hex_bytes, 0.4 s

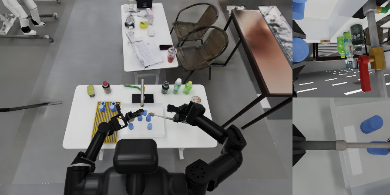R 235 1136 457, -27 96 5, 17 0 98, 15. L -21 1098 499, 86 13 50, 17 -99 -3, 39. Camera 1252, 1 87 49, 100 -1 0

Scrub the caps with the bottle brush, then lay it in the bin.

8137F4802800800800FFF7FB800800800800800CAA
